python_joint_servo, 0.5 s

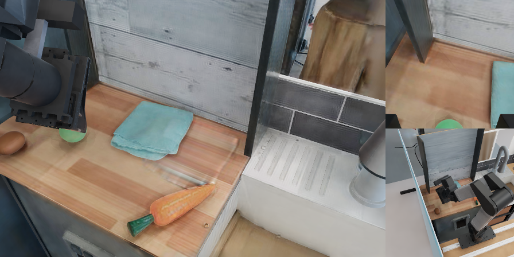R joints 17 81 26 10 0 0, 292 89 27, 66 20 -72, 29 -96 0, 34. Camera 45 -253 351, 67 35 -65, 47 -88 1
arm.servo_j([0.296, 1.421, 0.445, 0.170, 0.002, 0.000])
arm.gripper.move(0.034)

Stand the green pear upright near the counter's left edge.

arm.servo_j([0.331, 1.330, 0.458, 0.160, 0.031, 0.023])
arm.gripper.move(0.028)
